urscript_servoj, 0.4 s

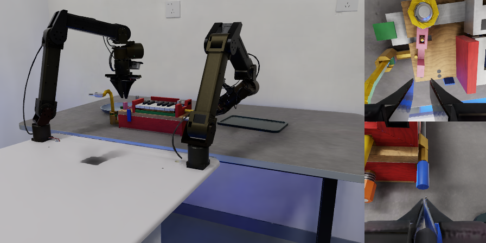R joints -5 117 83 -58 -50 -98, 379 -208 61, 2 76 -65, 100 -1 1, 0. L joints -30 102 90 -77 1 -23, 280 134 134, -2 -2 -100, -13 -99 2, 19. Camera -817 -631 371, 88 40 -26, 41 -91 -1
servoj([-0.0797, 2.0424, 1.4431, -1.0137, -0.8697, -1.7025]) # right
rq_move(255) # right
servoj([-0.5295, 1.7736, 1.5722, -1.3511, 0.0166, -0.4047]) # left
rq_move(198) # left

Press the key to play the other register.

servoj([-0.0786, 2.0432, 1.4405, -1.0172, -0.8737, -1.7004]) # right
servoj([-0.5295, 1.7736, 1.5721, -1.3448, 0.0000, -0.4047]) # left
rq_move(201) # left
